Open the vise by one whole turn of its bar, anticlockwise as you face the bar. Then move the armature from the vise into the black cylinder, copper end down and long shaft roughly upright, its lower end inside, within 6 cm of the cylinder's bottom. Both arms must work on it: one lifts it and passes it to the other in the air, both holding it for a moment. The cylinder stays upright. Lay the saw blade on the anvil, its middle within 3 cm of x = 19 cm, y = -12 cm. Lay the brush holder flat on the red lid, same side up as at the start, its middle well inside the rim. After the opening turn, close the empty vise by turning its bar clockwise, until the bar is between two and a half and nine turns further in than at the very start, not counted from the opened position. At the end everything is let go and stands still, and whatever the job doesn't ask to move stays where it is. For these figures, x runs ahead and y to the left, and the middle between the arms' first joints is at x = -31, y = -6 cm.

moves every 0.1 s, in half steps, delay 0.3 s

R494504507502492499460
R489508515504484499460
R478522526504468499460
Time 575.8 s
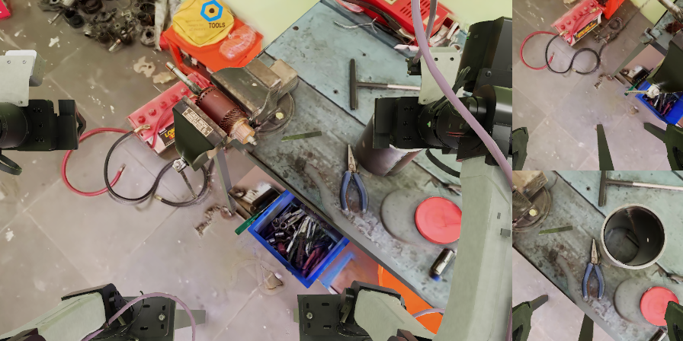C570 R557629317501588548600499500090 L421630316501588548600500498090

R467534537504456499479
R460548544502446499489
R453552549502440499500
R450552548502436499500
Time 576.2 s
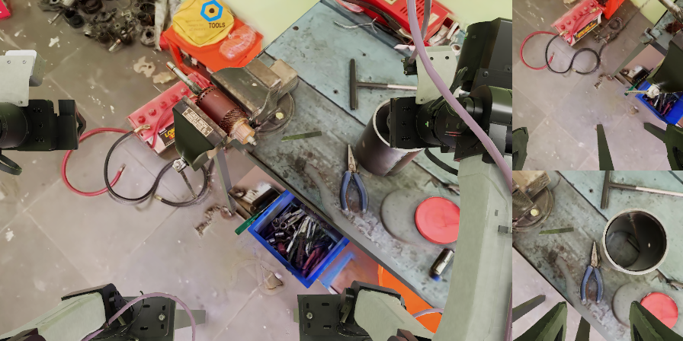C570 R556632319498587549600498508032 L421630316501588548600500498090

R448550547504436500500
R447550545504436500500
R446552543504434500500
R446552543504434500500
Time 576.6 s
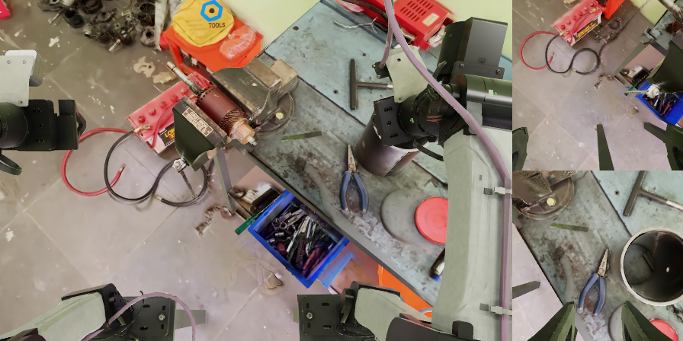C570 R551640326487588545595498531031 L421630316501588548600500498090

R445552541503434501500
R447554539503434503500
R446552537501436504500
R446546537503436503500
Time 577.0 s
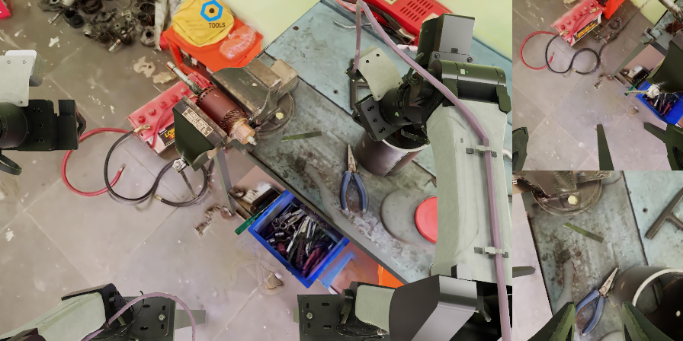C570 R545650334474589538580497560031 L421630316501588548600500498090

R447540539504436505500
R447536541506436504500
R448538538504436505500
R447542534502436506500
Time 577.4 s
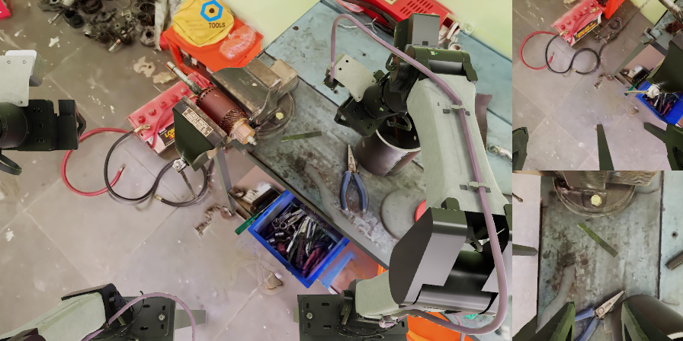C570 R539661340465590526559499581031 L421630316501588548600500498090

R445542531500436506500
R451548524500440504500
R455552518498442505500
R466562507498450505500
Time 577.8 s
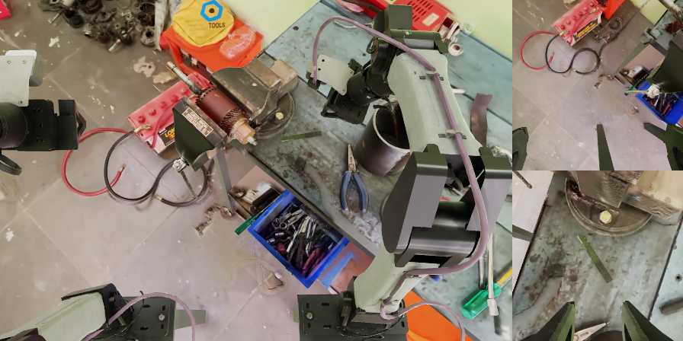C570 R533669349459590518533497594031 L421630316501588548600500498090

R474572500498456505500
R480576489496462506500
R482570488496466506500
R481562484494470507500
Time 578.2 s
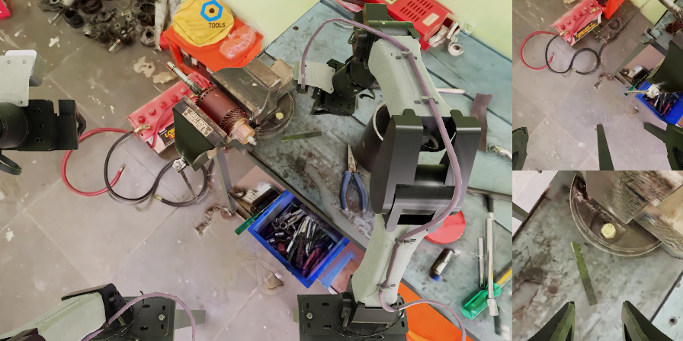C570 R529678353457590509512496599031 L421630316501588548600500498090

R481556480492476507500
R482548477492480507500
R482542477491484506500
R482536477490486506500
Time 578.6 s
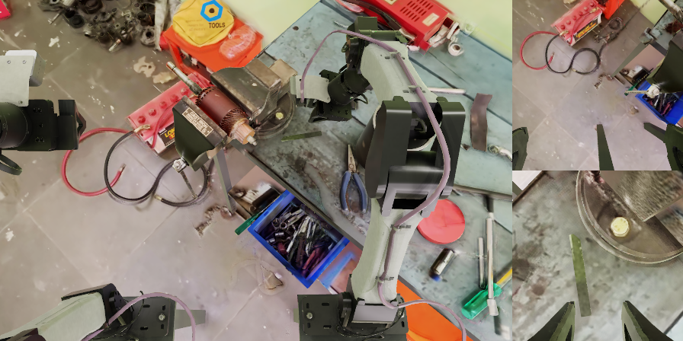C570 R529689354457590504498495600031 L421630316501588548600500498090

R482534477490488506500
R484530476488488507500
R483528474488490507500
R483526474485492506500
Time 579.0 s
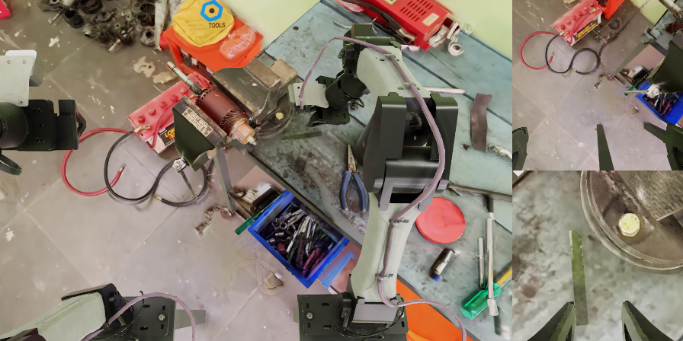C570 R529694354457590502492494599031 L421630316501588548600500498090

R483524474485494506500
R483520474487494505500
R484514476488494507500
R485510478490496506500
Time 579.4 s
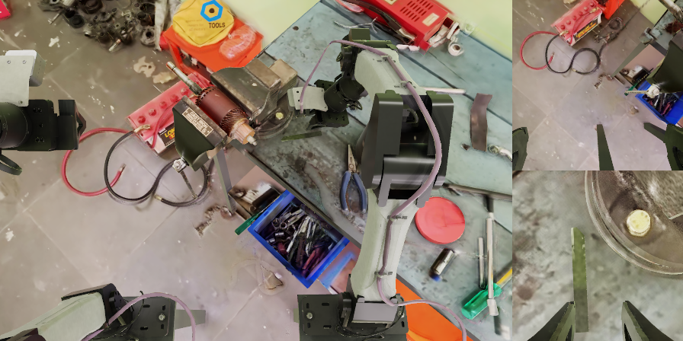C570 R529697354457590499489495599031 L421630316501588548600500498090

R484510476488496507500
R484510476488496507500
R486508476488496507500
R486508476487496505500
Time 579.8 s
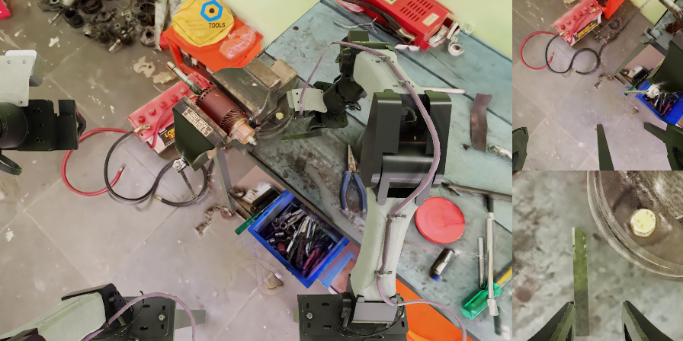C570 R529698354457590499488495599031 L421630316501588548600500498090

R490502480491498504500
R493498488494498502500
R498496494
hold
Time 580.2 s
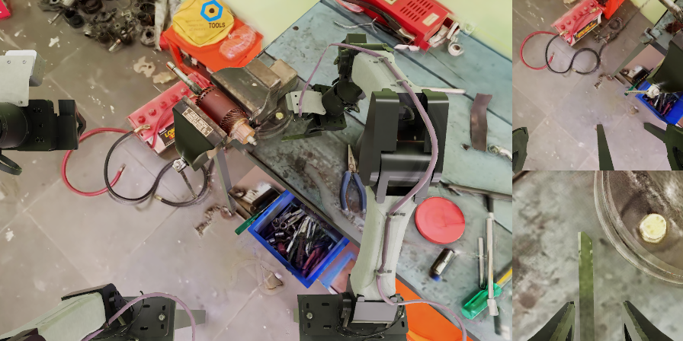C570 R528699352455589496487498599031 L421630316501588548600500498090

hold
hold
hold
hold
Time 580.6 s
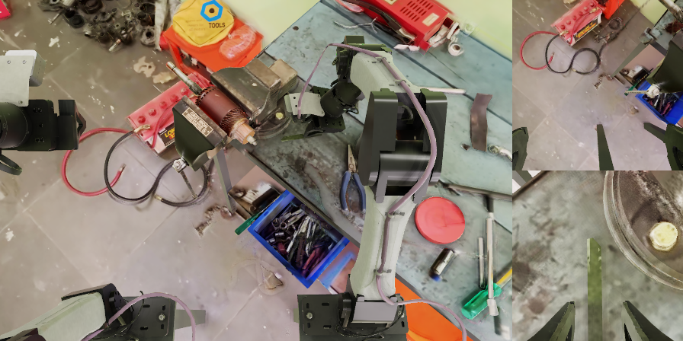C570 R527699350455589493486500599031 L421630316501588548600500498090

R503504501
R503510501
R503512501
R504518500
R504522500
R504524500
R506528500500498500500
R506530500
R506528500
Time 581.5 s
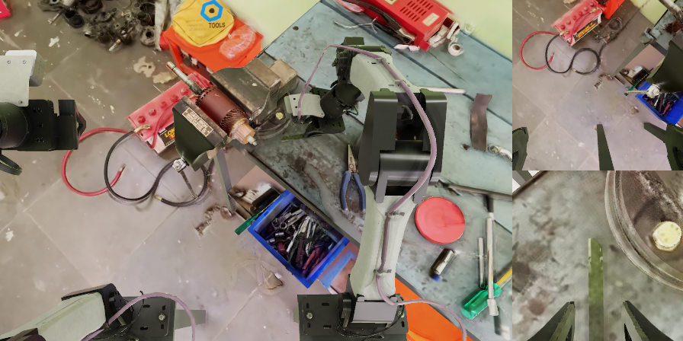C570 R527700350455589493486500599031 L421630316501588548600500498090

R506528500
R507528501
R505524502
R505526502
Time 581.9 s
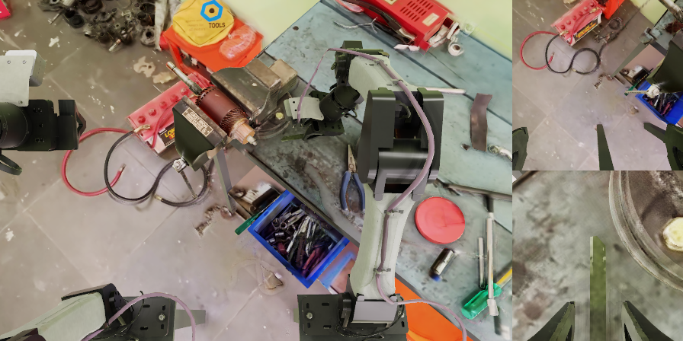C570 R527703350455589492484501599031 L421630316501588548600500498090

R505526502
R507528501
R504530500
R504530500
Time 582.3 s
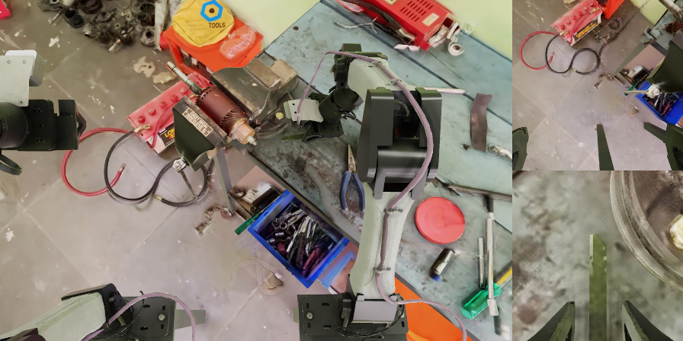C570 R527705350455589492484501599031 L421630316501588548600500498090

R504532500
R507532501
R500500500500500500500
hold
